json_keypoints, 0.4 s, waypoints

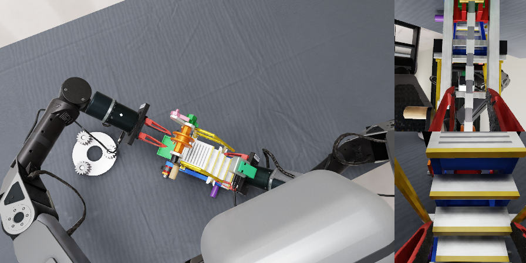R 268 -43 90, 64 58 -50, 67 -74 0, 71. L 399 76 186, -65 -59 -47, 67 -74 0, 24. Camera 217 68 923, 21 -10 -97, -44 -90 0
{"right": {"points": [191.4, -112.8, 149.9, 237.5, -9.1, 89.8, 299.0, -76.7, 89.8]}, "left": {"points": [477.7, 146.6, 242.5, 414.1, 59.2, 185.7, 384.4, 92.0, 185.8]}}

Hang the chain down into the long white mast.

{"right": {"points": [192.2, -113.1, 148.7, 232.6, -3.1, 88.7, 305.5, -83.1, 88.7]}, "left": {"points": [477.8, 146.7, 242.3, 414.4, 59.3, 185.5, 384.6, 92.2, 185.6]}}
